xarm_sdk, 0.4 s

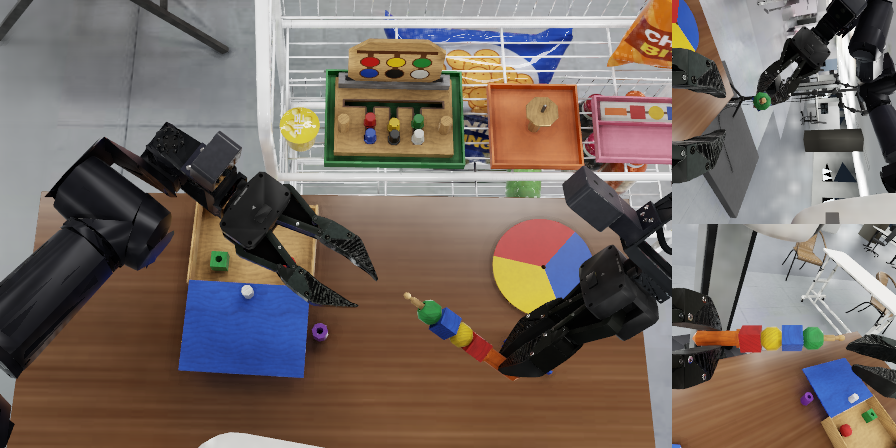R 264 -201 213, -39 68 -62, 75 -16 -64, 16. L 344 -41 227, -58 -80 -13, -81 59 -5, 36. Camera 148 -12 1070, 31 0 -95, -2 -100 0
right.set_servo_cartesian([264.4, -201.3, 212.5, -133.9, -26.7, 53.3])
right.set_gripper_position(143)
left.set_servo_cartesian([344.3, -41.0, 226.7, -159.4, -81.9, -146.6])
left.set_gripper_position(325)

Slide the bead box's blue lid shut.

right.set_servo_cartesian([264.5, -201.4, 212.5, -133.9, -26.7, 53.3])
right.set_gripper_position(0)
left.set_servo_cartesian([348.9, -14.6, 206.5, -157.0, -65.6, -156.1])
left.set_gripper_position(44)
